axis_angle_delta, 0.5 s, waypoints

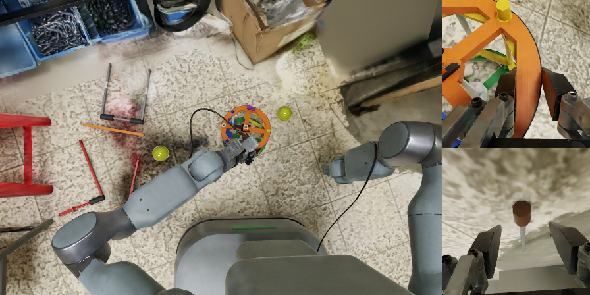R 266 -513 48, 7 -68 -73, 100 9 0, 49. L 338 -24 181, 23 -69 -69, -80 -54 27, 23. Camera 293 200 1105, 5 -9 -100, -1 -100 9

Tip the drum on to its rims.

right position: 0.0 0.0 0.0; rotation: 0.77 -0.31 0.56 0.1; gripper: 5.0
left position: 5.1 3.4 3.7; rotation: -0.52 0.63 0.57 20.3; gripper: 0.0
